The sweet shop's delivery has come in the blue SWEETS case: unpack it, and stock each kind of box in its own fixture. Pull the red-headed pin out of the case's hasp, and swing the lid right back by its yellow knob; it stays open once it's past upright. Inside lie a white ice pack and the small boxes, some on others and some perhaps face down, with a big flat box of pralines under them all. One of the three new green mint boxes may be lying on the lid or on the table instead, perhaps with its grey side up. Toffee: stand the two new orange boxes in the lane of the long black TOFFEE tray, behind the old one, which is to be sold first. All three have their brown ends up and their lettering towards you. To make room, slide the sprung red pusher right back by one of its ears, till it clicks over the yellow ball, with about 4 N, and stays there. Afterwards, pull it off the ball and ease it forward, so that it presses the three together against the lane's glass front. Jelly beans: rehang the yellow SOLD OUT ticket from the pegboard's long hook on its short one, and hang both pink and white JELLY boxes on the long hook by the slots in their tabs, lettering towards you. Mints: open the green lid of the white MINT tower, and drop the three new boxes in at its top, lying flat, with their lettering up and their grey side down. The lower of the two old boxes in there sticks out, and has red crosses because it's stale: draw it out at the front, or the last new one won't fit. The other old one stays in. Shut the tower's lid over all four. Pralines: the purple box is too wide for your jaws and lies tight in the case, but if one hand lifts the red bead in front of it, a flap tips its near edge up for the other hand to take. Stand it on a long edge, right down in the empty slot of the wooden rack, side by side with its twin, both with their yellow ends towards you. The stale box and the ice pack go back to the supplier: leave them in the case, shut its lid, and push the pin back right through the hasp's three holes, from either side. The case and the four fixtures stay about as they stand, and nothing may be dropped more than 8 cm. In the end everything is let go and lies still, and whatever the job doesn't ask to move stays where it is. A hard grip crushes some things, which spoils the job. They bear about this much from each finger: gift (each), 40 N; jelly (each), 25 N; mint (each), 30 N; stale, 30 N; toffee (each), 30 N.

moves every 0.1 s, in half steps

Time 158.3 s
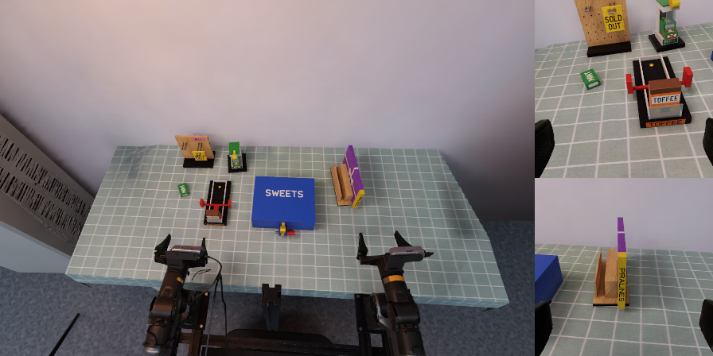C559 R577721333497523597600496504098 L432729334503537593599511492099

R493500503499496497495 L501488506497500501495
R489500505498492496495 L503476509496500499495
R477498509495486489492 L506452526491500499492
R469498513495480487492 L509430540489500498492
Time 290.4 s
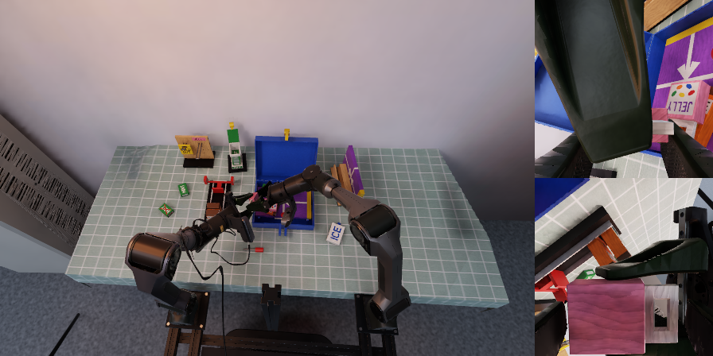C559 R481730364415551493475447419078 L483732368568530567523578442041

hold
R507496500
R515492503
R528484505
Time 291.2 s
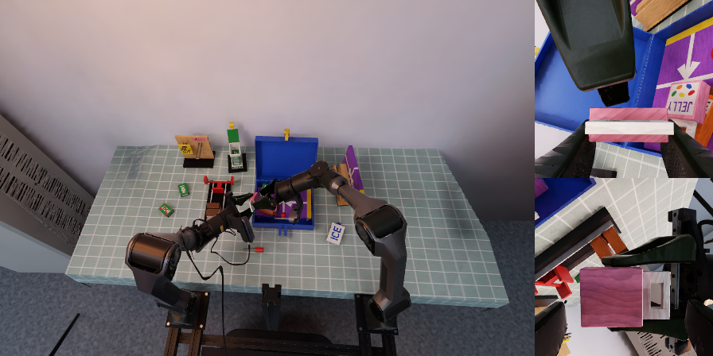C559 R487727365415551492476448418078 L483732368568530567523578442041

R524484500
R523486501
R522486503
R522486503
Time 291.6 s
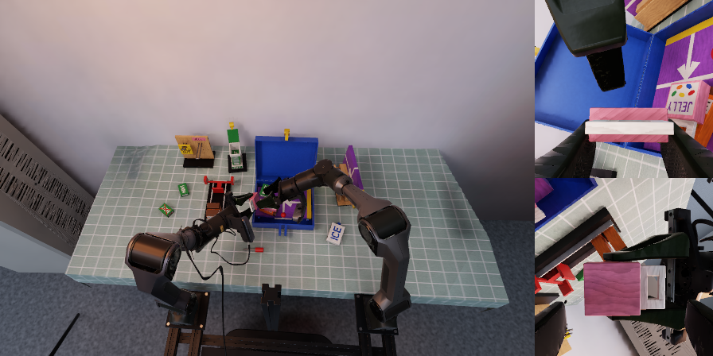C559 R490725365415551492476448418078 L483732368568530567523578442041

R519488501
R514490500
R510492500
R507494500
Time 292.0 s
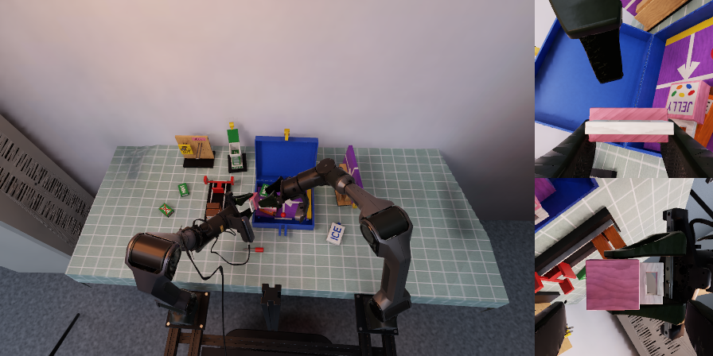C559 R491725365415551492476448418078 L483732368568530567523578442041

R507494500
R507496500
R504496501
hold
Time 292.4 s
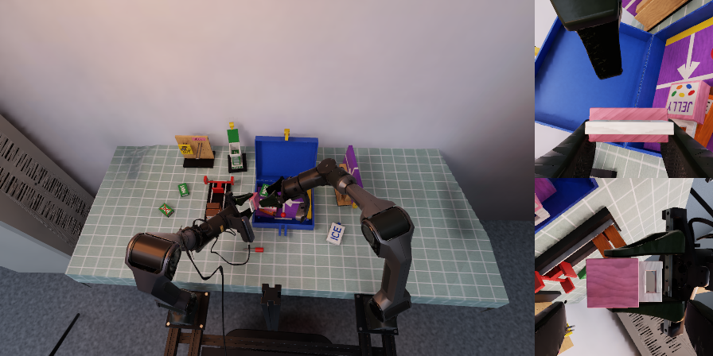C559 R492724365415551492476447418078 L483732368568530567523578442041

hold
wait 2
L492502504497496501500
L486504510494492501500
L470508518489482502500
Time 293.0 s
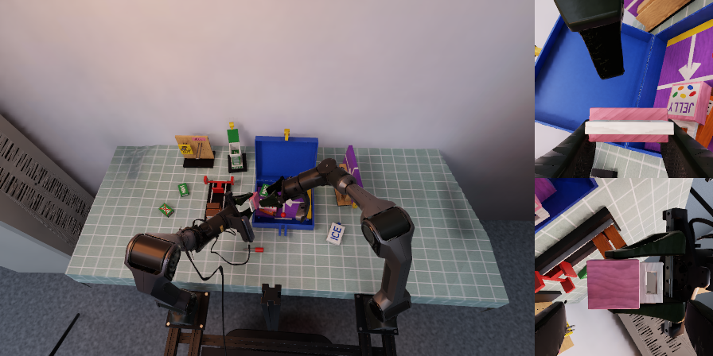C559 R492724365415551492476447419078 L483732368568530567524578441041

L456512528485472504500
L441516540478462504500
L432518546473456504500
L428518545472452502500
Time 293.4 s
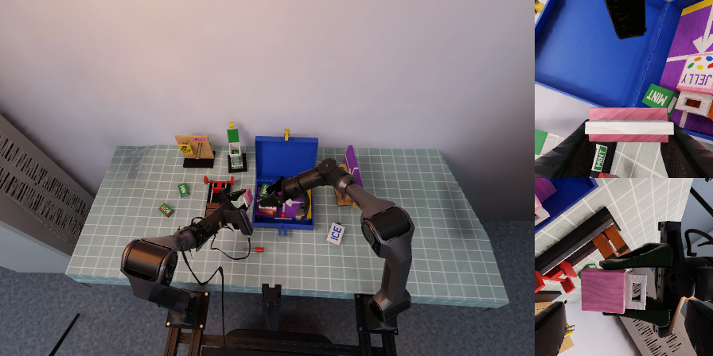C559 R492724365415551492476447419078 L477733372558537573530573439041

L426520544471452500500
L428520541471452497500
L430518539469452496500
L431516537470452494500
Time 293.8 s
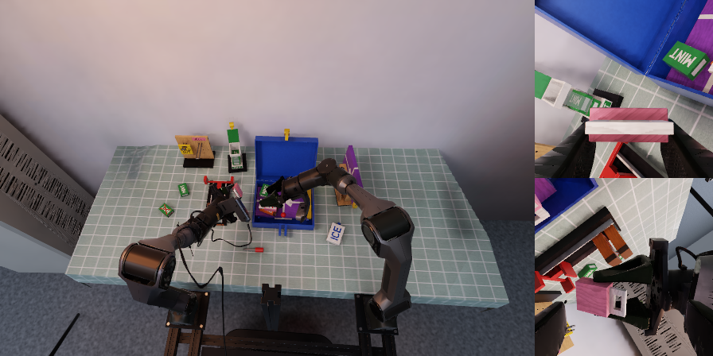C559 R492724365415551492476447419078 L466736379537549579547563438041

L432518536470452491500
L433518534469454488500
L434520532470454487500
L435522531469454486500
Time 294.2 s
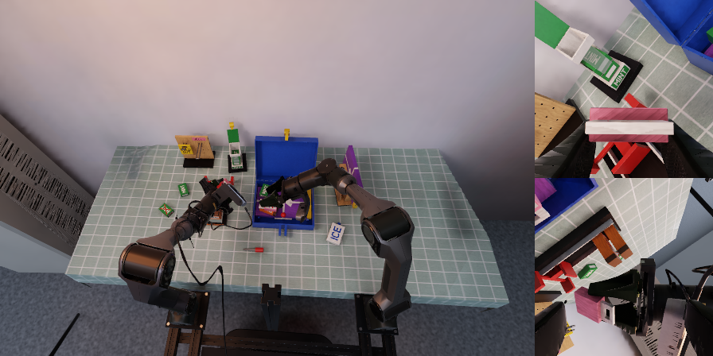C559 R492724365415551492476447419078 L457736385522558579564552444041

L438526527469454486500
L440526527467456485500
L441526525468456483500
L443526524469456481500
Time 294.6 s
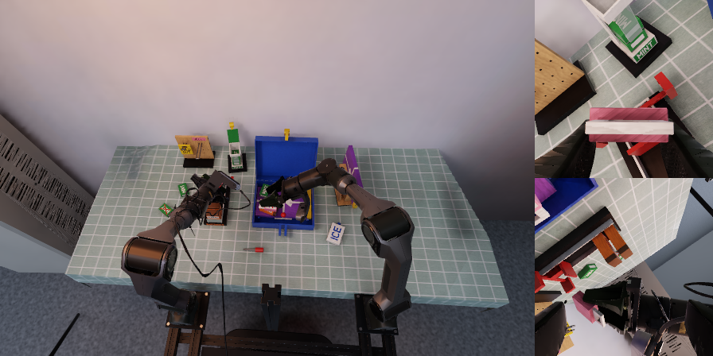C559 R492724365415551492476447419078 L448738391510567573579539453041

L444524522470456480500
L445524520470456480500
L446524521471458478500
L448524520471458475500
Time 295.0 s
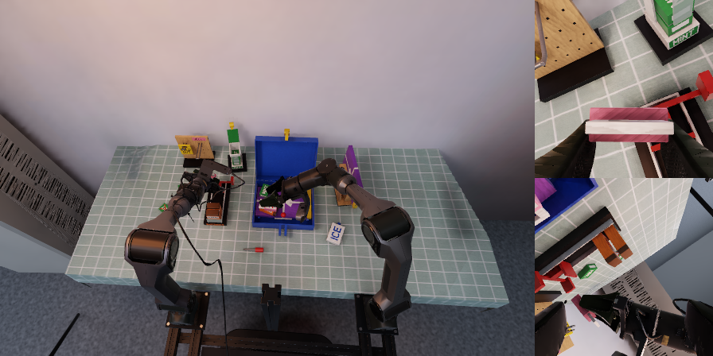C559 R492724365415551492476447419078 L440740396502576566592525469041

L449524518471458475500
L452522518472460474500
L452522518472462474500
L459522521477466477500
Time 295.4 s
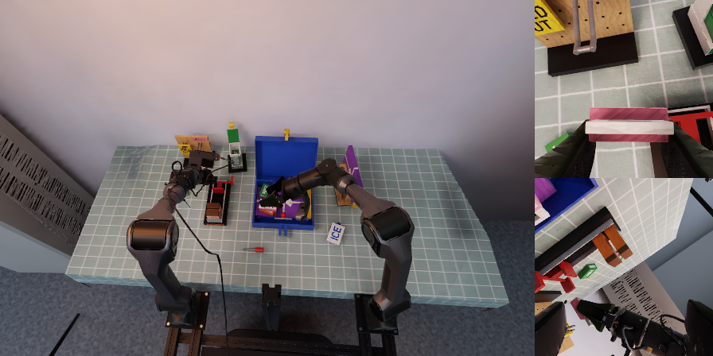C559 R492724365415551492476447419078 L434741400499582557598512485041

L470522523480474479500
L479520517484480484500
L488518514488488489500
L494516513490492493500
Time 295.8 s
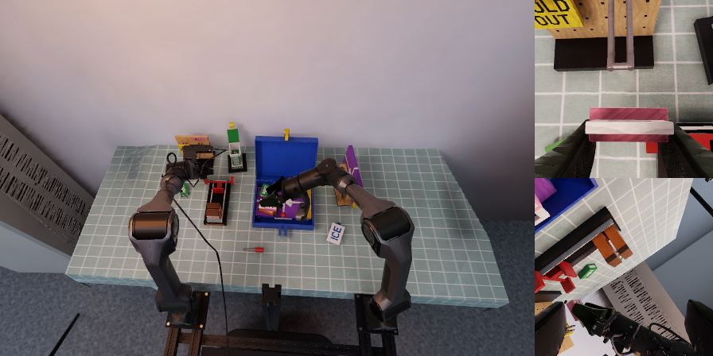C559 R492724365415551492476447419078 L430743404500586552600503496041

L497514512493496495500
L498514511493496495500
L497514508493496495500
L497514508493496495500
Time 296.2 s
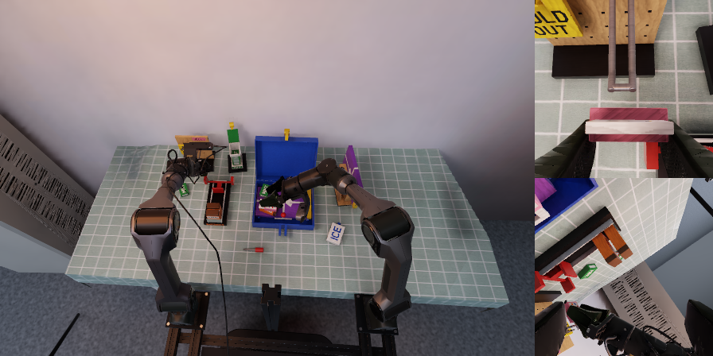C559 R492724365415551492476447419078 L430744408500586551600502497041

L497514508493496495500
L498512503495498497500
L498510499495498497500
L498510496494498498500
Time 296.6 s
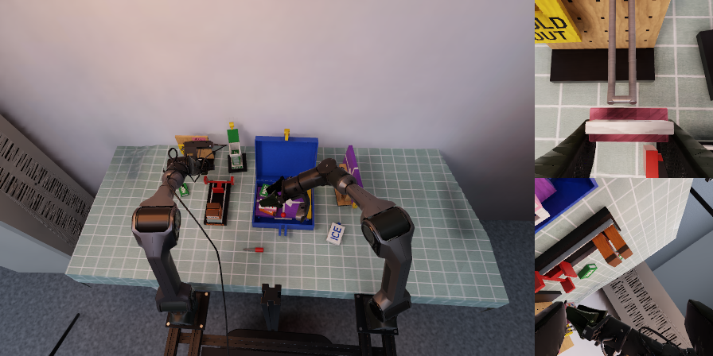C559 R492724365415551492476447419078 L430744409500586551600501497041

L496510495494498498500
L496510495494498498500
L497510493494498498500
L496508495
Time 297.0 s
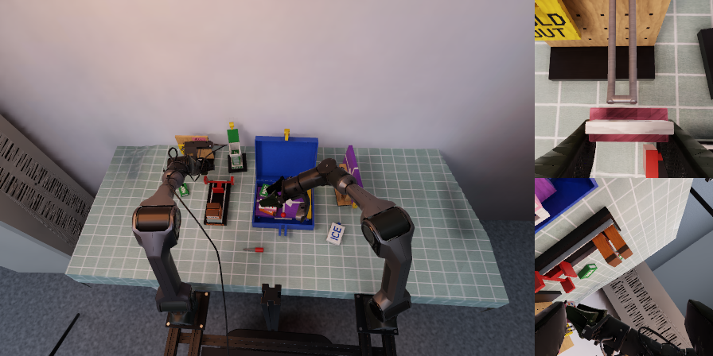C559 R492724365415551492476447419078 L430745409501587550600501497041

L498506496
hold
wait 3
L497500501
hold
